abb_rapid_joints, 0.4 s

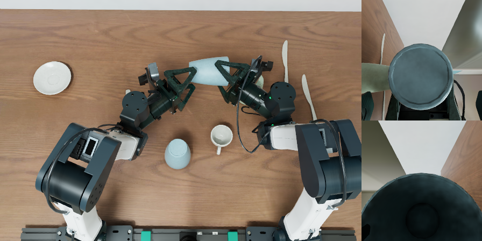R joints 8 111 40 72 -44 91, 426 -75 170, 63 78 0, -2 1 -100, 76. L joints -24 109 38 71 28 -91, 400 0 172, 64 -77 0, 0 0 100, 92. Camera 28 35 899, 34 -1 -94, 0 -100 1
T_ROB_R: MoveAbsJ [8.3,111.0,39.6,71.9,-43.5,91.2], vmax, fine, tool0;
T_ROB_R: g_MoveTo 76.5;
T_ROB_L: MoveAbsJ [-23.7,109.3,38.1,71.3,28.2,-91.0], vmax, fine, tool0;
T_ROB_L: g_MoveTo 91.6;

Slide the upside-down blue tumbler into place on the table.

T_ROB_R: g_MoveTo 69.7;
T_ROB_L: MoveAbsJ [-25.4,111.8,42.7,68.9,24.7,-90.9], vmax, fine, tool0;
